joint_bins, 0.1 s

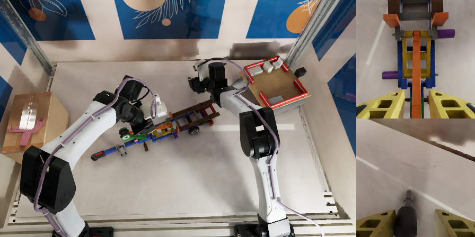R joints 14 145 109 2 -13 -10, 634 -105 39, 72 42 -55, 51 -86 1, 36. L joints -25 106 87 -51 18 41, 362 79 130, 16 -41 -90, -93 -37 0, 22. Camera -37 -10 905, 48 -1 -88, -2 -100 0

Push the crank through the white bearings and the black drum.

128 128 128 128 128 128 101 128 128 128 128 128 128 60
